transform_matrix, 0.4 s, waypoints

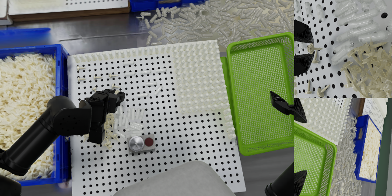R 375 -445 203, 76 30 -58, 36 -93 -1, 92. L 439 115 47, 44 -20 -88, 33 94 -5, 21. Camera 188 20 998, 22 -2 -97, -9 -100 0
right matrix: 0.545 0.362 0.756 0.375 0.204 -0.932 0.299 -0.445 0.813 -0.008 -0.582 0.203; gripper: 0.092
left matrix: -0.836 0.329 0.440 0.439 0.265 0.943 -0.201 0.115 -0.481 -0.051 -0.875 0.047; gripper: 0.021

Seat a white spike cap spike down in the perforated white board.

left matrix: -0.785 0.400 0.473 0.437 0.345 0.917 -0.202 0.108 -0.514 0.005 -0.858 0.047; gripper: 0.011
